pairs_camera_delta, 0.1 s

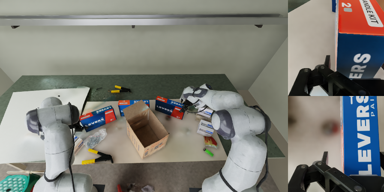R 335 112 1212, -38 52 77, 45 -62 64, 88. L -497 242 1175, 81 6 58, 45 57 -69, 88. Camera 1083, -1 -70 -71

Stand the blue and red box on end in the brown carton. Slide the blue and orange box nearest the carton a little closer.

R: position x=-1 y=-5 z=+8 rotation rx=+1.4 ry=-0.7 rz=-0.7 grip=-40 | L: position x=-7 y=+5 z=+9 rotation rx=+0.6 ry=+0.2 rz=+1.0 grip=-40
